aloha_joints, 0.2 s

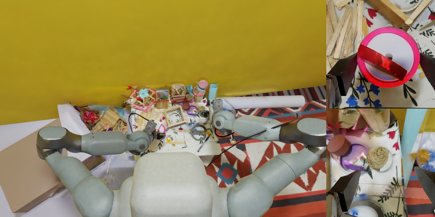R joints 33 33 -103 111 119 -5 38, 502 -244 103, 53 6 -85, 11 -99 0, 75. L joints -6 -45 81 -118 -100 18 -49, 402 44 70, 45 -28 -85, -53 -85 0, 75. Camera 9 9 1287, 40 1 -92, -2 -100 -2
[-0.110, -0.777, 1.410, -2.066, -1.750, 0.306, -0.847, 0.74, 0.578, 0.581, -1.794, 1.940, 2.070, -0.089, 0.666, 0.74]

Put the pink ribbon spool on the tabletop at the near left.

[-0.095, -0.698, 1.447, -2.114, -1.681, 0.282, -0.819, 0.34, 0.544, 0.597, -1.759, 1.922, 2.087, -0.090, 0.685, 0.75]
